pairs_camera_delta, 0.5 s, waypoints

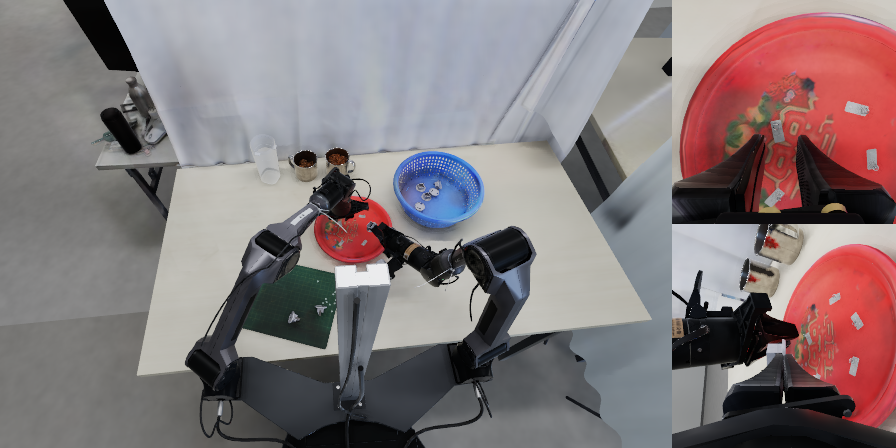R 115 20 996, -57 -42 71, 47 54 70, 2. L 15 -23 1098, 1 34 94, 100 -7 1, 26. Camera 972, 0 -53 -85

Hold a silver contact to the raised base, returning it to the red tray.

R: position x=+1 y=+0 z=-1 rotation rx=+2.8 ry=+0.8 rz=-0.7 grip=-2 | L: position x=-1 y=+2 z=+0 rotation rx=-0.1 ry=-1.3 rz=+0.4 grip=-1
